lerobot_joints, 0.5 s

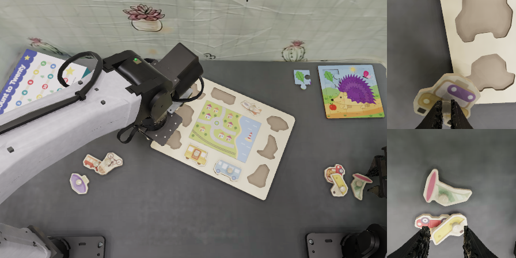R joints -14 63 39 -68 0 82, 134 -342 69, -4 2 -100, -99 13 4, 31. L joints -41 104 72 -57 -8 -5, 261 111 62, 11 8 -99, -59 -80 -13, 10. Camera 82 33 627, 29 -2 -96, -1 -100 1
{"right_j1.pos": -14.5, "right_j2.pos": 62.6, "right_j3.pos": 39.0, "right_j4.pos": -68.3, "right_j5.pos": -0.4, "right_j6.pos": 82.4, "right_grip.pos": 33, "left_j1.pos": -41.4, "left_j2.pos": 103.5, "left_j3.pos": 72.1, "left_j4.pos": -57.1, "left_j5.pos": -7.8, "left_j6.pos": -5.3, "left_grip.pos": 10}

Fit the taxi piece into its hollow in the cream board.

{"right_j1.pos": -14.9, "right_j2.pos": 61.3, "right_j3.pos": 37.3, "right_j4.pos": -65.5, "right_j5.pos": 0.5, "right_j6.pos": 82.0, "right_grip.pos": 34, "left_j1.pos": -40.0, "left_j2.pos": 116.0, "left_j3.pos": 88.4, "left_j4.pos": -61.4, "left_j5.pos": -2.2, "left_j6.pos": -31.3, "left_grip.pos": 0}
